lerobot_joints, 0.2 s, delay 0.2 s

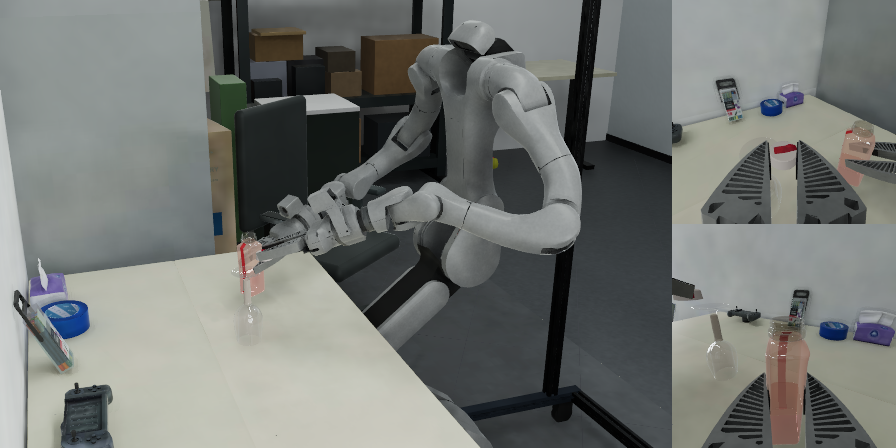R joints -107 -44 -16 -111 31 -2 1, 529 -140 105, 84 44 -31, 46 -89 1, 48. L joints 96 43 18 -136 -42 35 14, 534 48 214, 80 -46 -38, -50 -87 0, 36. Camera 947 1693 898, -31 -89 -34, -94 33 0
{"right_j1.pos": -107.2, "right_j2.pos": -43.9, "right_j3.pos": -16.1, "right_j4.pos": -110.6, "right_j5.pos": 31.4, "right_j6.pos": -1.8, "right_j7.pos": 0.5, "right_grip.pos": 40, "left_j1.pos": 96.1, "left_j2.pos": 43.4, "left_j3.pos": 17.8, "left_j4.pos": -136.3, "left_j5.pos": -41.7, "left_j6.pos": 35.5, "left_j7.pos": 14.1, "left_grip.pos": 30}

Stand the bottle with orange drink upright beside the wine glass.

{"right_j1.pos": -106.0, "right_j2.pos": -43.3, "right_j3.pos": -10.9, "right_j4.pos": -103.9, "right_j5.pos": 35.4, "right_j6.pos": -0.3, "right_j7.pos": 0.3, "right_grip.pos": 5, "left_j1.pos": 90.6, "left_j2.pos": 38.8, "left_j3.pos": 19.8, "left_j4.pos": -130.8, "left_j5.pos": -41.5, "left_j6.pos": 36.8, "left_j7.pos": 16.7, "left_grip.pos": 0}
